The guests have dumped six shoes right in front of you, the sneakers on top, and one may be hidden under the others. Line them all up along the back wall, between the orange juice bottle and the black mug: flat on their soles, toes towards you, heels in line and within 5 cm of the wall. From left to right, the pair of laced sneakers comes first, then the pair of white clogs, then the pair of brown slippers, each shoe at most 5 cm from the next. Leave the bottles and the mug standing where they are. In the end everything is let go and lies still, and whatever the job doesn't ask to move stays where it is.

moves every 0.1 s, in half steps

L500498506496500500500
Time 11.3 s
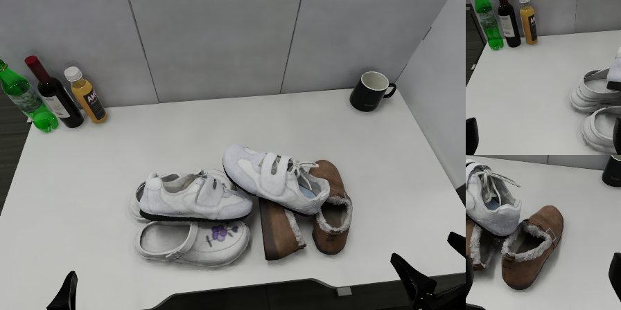C557 R577619280475550583596502528102 L429610269489548587599508509101

L499494510492500499500
L500488526480500498500
L499480540472500500500
L497480560464500499493
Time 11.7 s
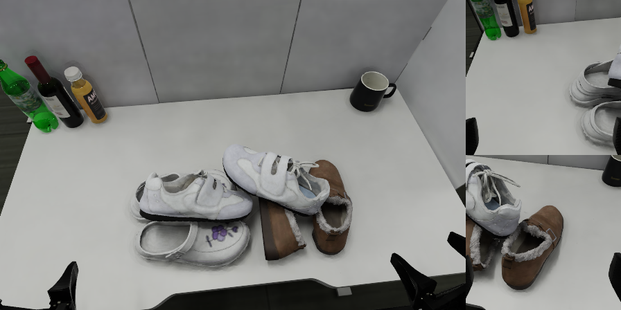C557 R577619280475550583596502528102 L428609274489559580599508508100

L498484574458500499493
L503488583460504501492
L507490587464510503500
L519490582471520508494
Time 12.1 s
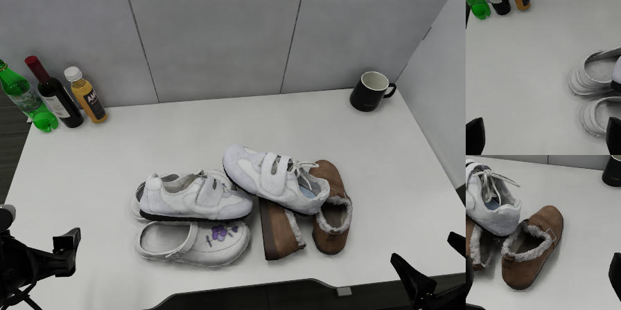C557 R577619280475550583596502528102 L429607287491575565599510503090

L530486577477528510500
L544482570485538513494
L551478566489542515500
L561480561491546515494
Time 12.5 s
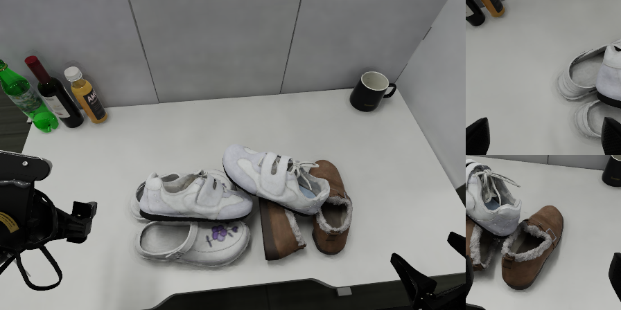C557 R577619280475550583596502528102 L436605298498581559597515482083

L565480561493546515500
L570486558493548515495
L572488556493546515500
L553494536495532512500
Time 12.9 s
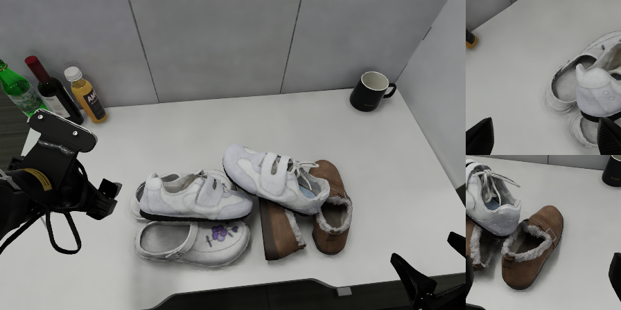C557 R577619280475550583596502528102 L446603307505583555588522458077

L556496533495532510495
L565498535495534512495
L554496530497530510500
L562500529497532510500
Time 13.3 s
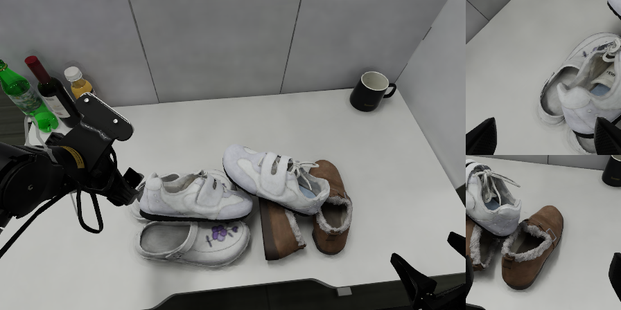C557 R577619280475550583596502528102 L455604312510585552578525443073

L568500530497534512500
L562500525497530510500
L566504523497532510493
L572506524497534512493
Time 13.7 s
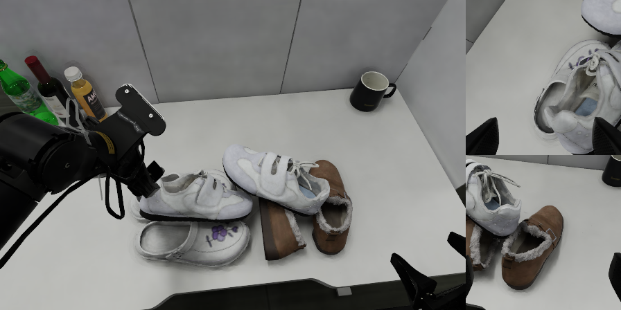C557 R577619280475550583596502528102 L465604316514586548566528430068

L566506521497530510500
L571508518497532510495
L577510516499534510500
L571510512499530510500
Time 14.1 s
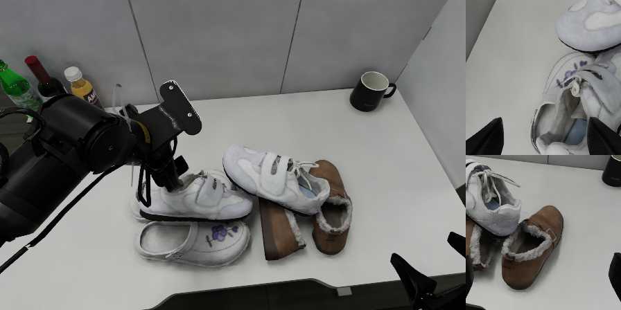C557 R577619280475550583596502528102 L477606318518588544551530420062

L575514510499532510500
L582514509499534510500
L576512506499532510500
L578516502499532510493
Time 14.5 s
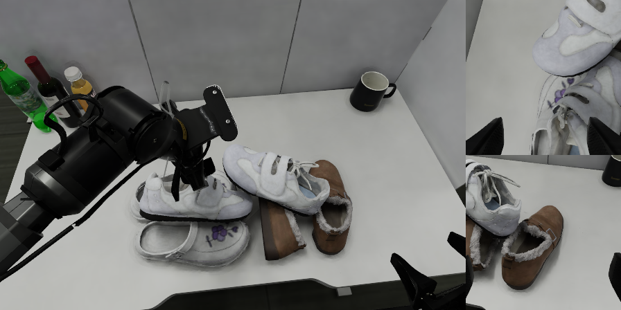C557 R577619280475550583596502528102 L488609320520589541534532412061

L582518499499534510493
L579518496499532508500
L581522493499532510500
L583524489501532510500
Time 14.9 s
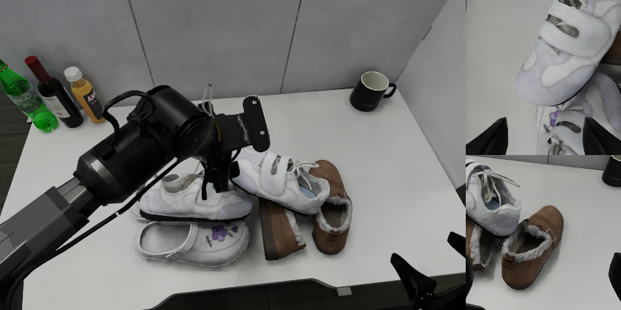C557 R577619280475550583596502528102 L501612319523590537517533407056

L581522487501532508500
L582524483501532508492
L584524481501532508492
L584524479501532508500
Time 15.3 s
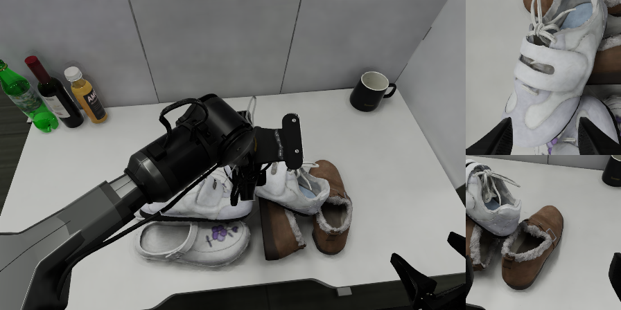C557 R577619280475550583596502528102 L513617317525591533499534406048

L582528475501532508500
L581530470501532510500
L575530470501532508500
L554520476502524506500
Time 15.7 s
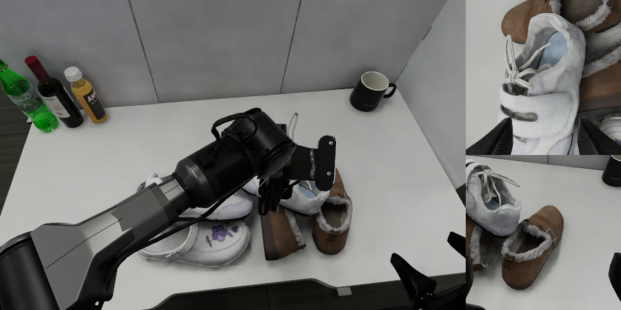C557 R577619280475550583596502528102 L525622312526592529481534408048

L544516479502520506500
L542512481502516504500
L540514479502516504500
L534514479500514504500
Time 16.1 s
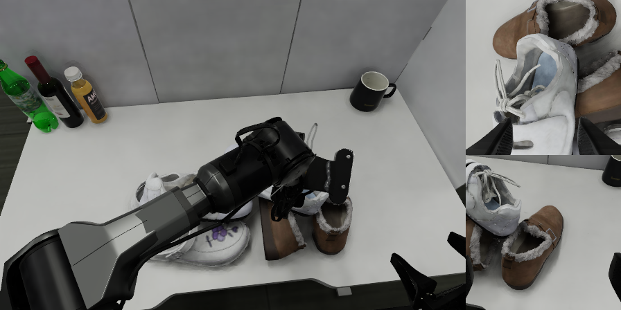C557 R577619280475550583596502528102 L531624310526593527473534410048

L530512482500512504500
L523508486500510502500
L521506486500508502500
L519506486502508502500
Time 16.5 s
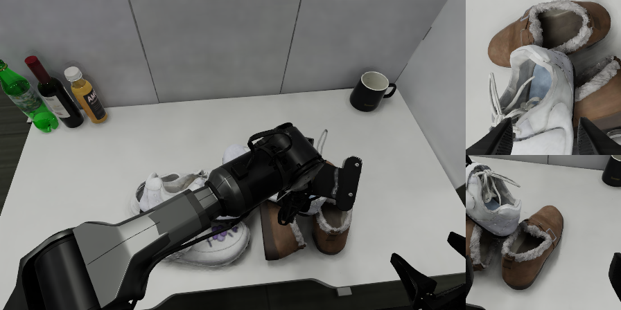C557 R577619280475550583596502528102 L534626308526593526468534411048

L521506486502508502500
L521506486500508502500
L517504489500508502500
L511502493
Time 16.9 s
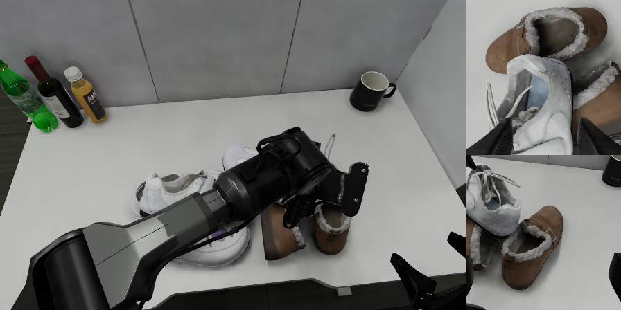C557 R577619280475550583596502528102 L536627307526593526465534413048

L507500493
L506500495
L505500492
L505500492
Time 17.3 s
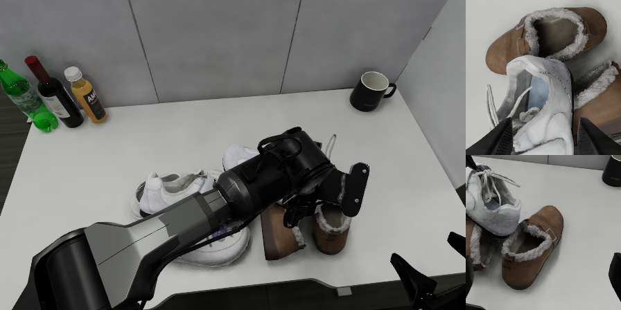C557 R577619280475550583596502528102 L536627307526593525464534413048

L504500494
L504500496
hold
hold
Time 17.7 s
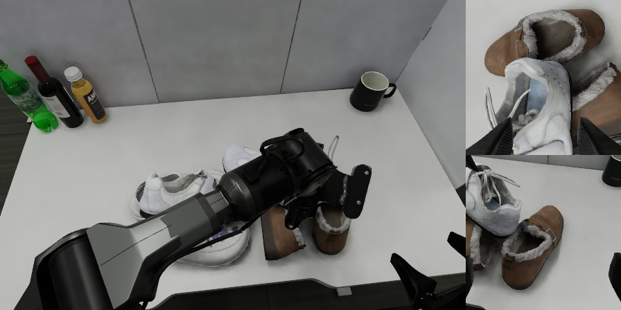C557 R577619280475550583596502528102 L536627306526593525464534413048

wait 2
L502510502500498502500
L504520504498498504500
L507540507495498508500
L509556511493496511500
L509564513491496513500
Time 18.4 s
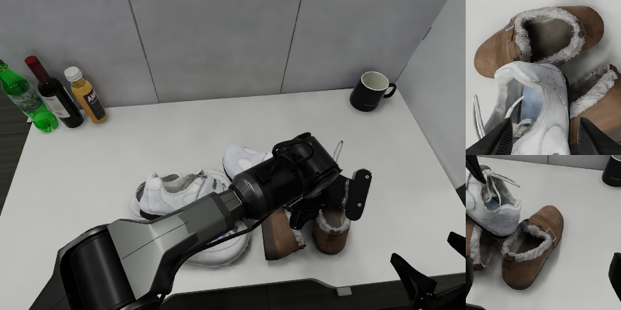C557 R577619280475550583596502528102 L538634307522595522462529412048

L507566515491496513500
L505560514493496511500
L503554516493496509500
L503546516496496506500
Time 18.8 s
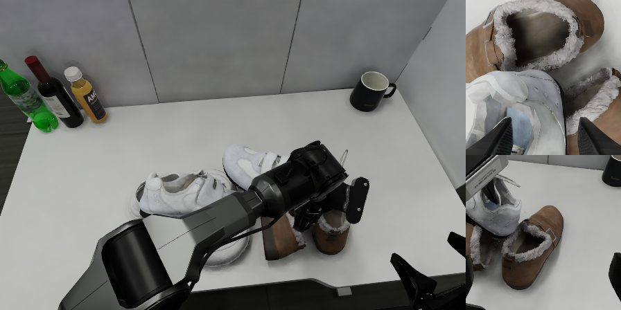C557 R577619280475550583596502528102 L540644308515597519461523411048

L501540518498496504500
L499530514
L501520514
L501508514
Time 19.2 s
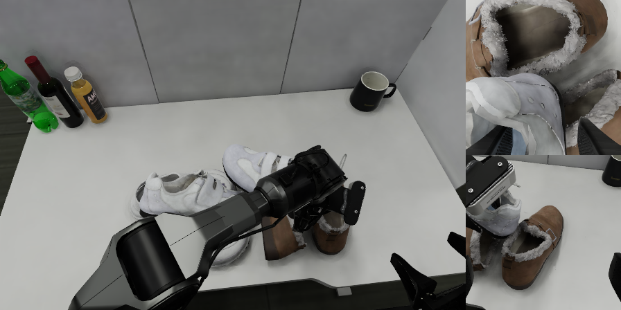C557 R577619280475550583596502528102 L540649309513598517460521411048

L499504512
L497502512500496498460
L497500512500496498460
L497500512502496498467
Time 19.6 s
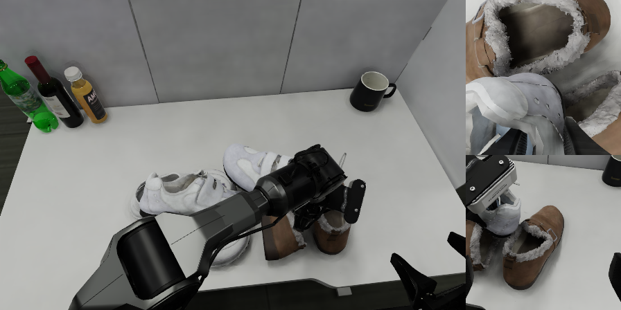C557 R577619280475550583596502528102 L541649309514598517462521410024

L495504508500498500474
L495508508500498500479
L499500508502500498486
L499498508502500498486
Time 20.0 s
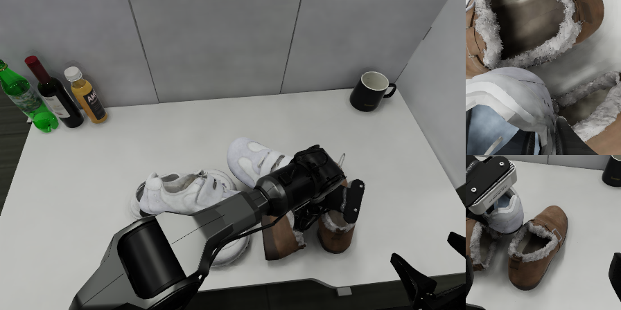C557 R577619280475550583596502528102 L540650309513598517462521410015

L500498506502500498486
L500488504
L500478504
L500454504506500495490
L500432504509502489490
L500424504509502487490
